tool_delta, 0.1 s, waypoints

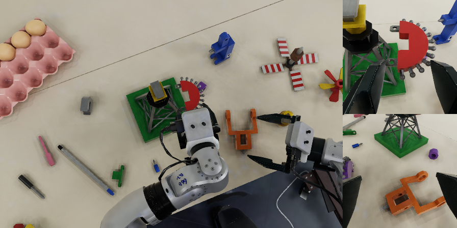R 182 739 163, -91 31 28, 28 -4 96, 82. L 43 714 215, -16 43 89, 97 -7 21, 49. Camera 829, 0 96 28, 100 0 0

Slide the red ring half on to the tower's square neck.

L505500511512496497456
